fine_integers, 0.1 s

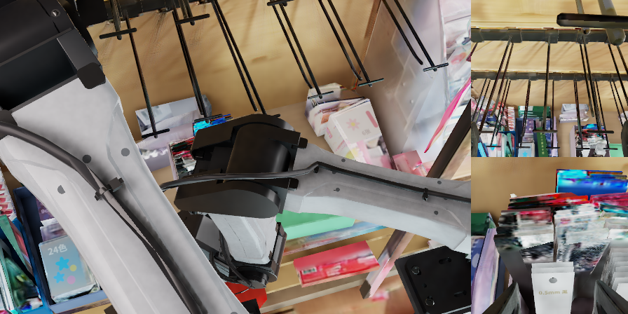R 311 85 261, 90 -2 -44, -2 -100 2, 53. L 278 242 825, 84 2 -54, 2 -100 1, 98. Camera -146 162 1227, 46 -13 -88, -27 -96 0
31053,8486,26078,26475,-95,16470,5299,27849,24158,82466,-27512,-335,-15043,9816

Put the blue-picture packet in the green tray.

31746,8573,26129,26315,-84,16697,5146,27856,24154,82494,-27503,-329,-15058,9820
